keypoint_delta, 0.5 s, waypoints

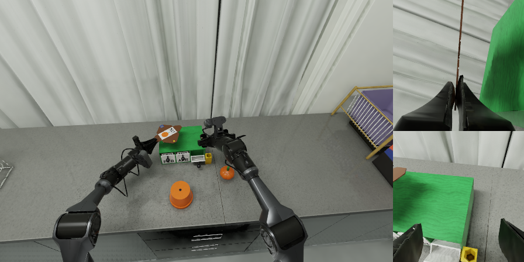R 57 632 540, -32 55 77, 94 10 32, 69. L -184 681 548, 66 -3 75, 23 96 -17, 1. Camera 854, 0 75 66, 100 0 0

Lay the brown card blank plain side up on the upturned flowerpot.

R500500500504500501496499499 L526486469504489496496505503
